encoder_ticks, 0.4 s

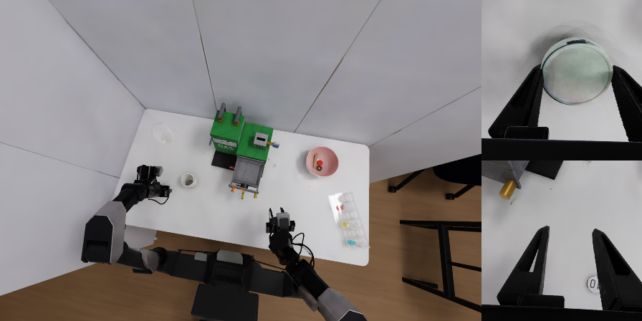R joints 47 85 -31 -17 -28 18, 280 -153 136, 81 18 -56, 23 -97 1, 38. L joints 6 106 -56 29 0 0, 296 358 32, 15 1 -99, 9 -100 0, 62. Camera 235 -16 952, 27 4 -96, 16 -99 0
2578,3019,1692,1849,1726,2251,38,2114,3255,1412,2381,2043,2048,62

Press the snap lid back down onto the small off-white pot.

2578,3019,1692,1849,1726,2251,38,2114,3243,1403,2392,2044,2047,45
